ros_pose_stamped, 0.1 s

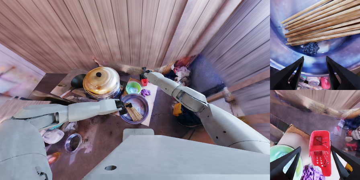R 764 -52 133, 50 12 -86, 23 -97 0, 88. L 348 183 80, -1 -5 -100, -94 -34 3, 64. Base. Head 0 62. Camera 161 59 905, 47 0 -88, 0 -100 0
right_pose: {position: {x: 0.7641, y: -0.0523, z: 0.1332}, orientation: {x: -0.957, y: -0.109, z: -0.267, w: 0.033}}
right_gripper: {position: 0.0880}
left_pose: {position: {x: 0.3482, y: 0.1834, z: 0.0802}, orientation: {x: 0.818, y: -0.575, z: 0.012, w: 0.024}}
left_gripper: {position: 0.0644}
base: {forward: 0.0000, left: 0.0000, turn_left: 0.000}
head: {pan: 0.000, tilt: 1.081}

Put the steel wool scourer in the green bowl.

right_pose: {position: {x: 0.7638, y: -0.0595, z: 0.1659}, orientation: {x: -0.956, y: -0.107, z: -0.272, w: 0.031}}
right_gripper: {position: 0.0899}
left_pose: {position: {x: 0.3593, y: 0.1764, z: 0.0723}, orientation: {x: 0.817, y: -0.576, z: 0.016, w: 0.013}}
base: {forward: -0.0002, left: 0.0001, turn_left: -0.001}
head: {pan: 0.000, tilt: 1.080}
